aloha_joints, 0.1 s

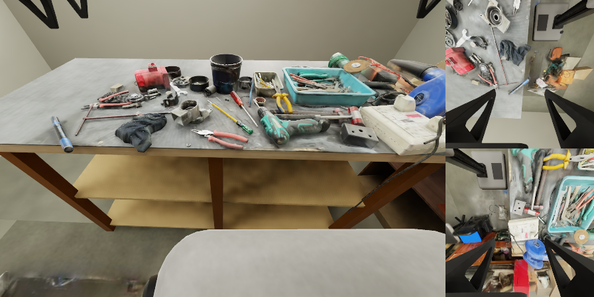R joints -131 33 -134 -37 63 -20 -100, 458 -352 313, 1 0 -100, 100 0 1, 90. L joints -130 33 -133 -37 63 -19 -99, 461 349 312, 2 0 -100, -100 0 -2, 89. Torso joints 679. Base. Camera 62 61 364, 70 0 -71, 0 -100 0
[-2.277, 0.578, -2.326, -0.649, 1.096, -0.340, -1.725, 0.99, -2.279, 0.578, -2.339, -0.645, 1.108, -0.345, -1.738, 1.00, 0.679, 0.000, 0.000, 0.000]

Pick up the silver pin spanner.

[-2.277, 0.578, -2.326, -0.649, 1.096, -0.340, -1.724, 0.99, -2.279, 0.579, -2.339, -0.645, 1.108, -0.345, -1.738, 0.99, 0.679, 0.010, 0.000, 0.000]
